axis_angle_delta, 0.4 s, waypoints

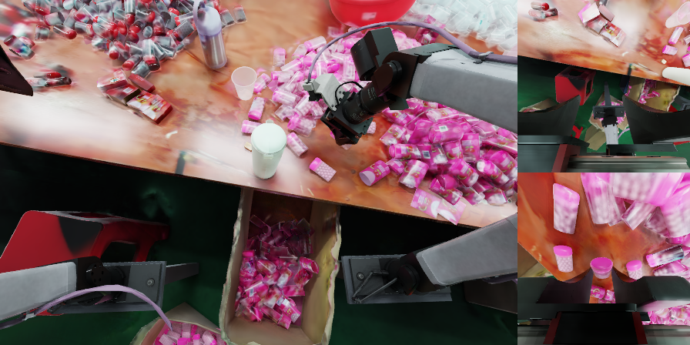R 331 -224 54, 16 24 -96, 85 -52 2, 36. L 276 356 310, 48 -2 -88, -3 -100 1, 87. Camera 52 1 558, 34 -2 -94, -3 -100 1

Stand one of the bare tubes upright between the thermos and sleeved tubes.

right position: 1.2 1.3 0.7; rotation: 0.83 -0.44 -0.34 22.4; gripper: 2.6
left position: 0.0 0.0 0.0; rotation: -0.04 -0.91 -0.40 0.1
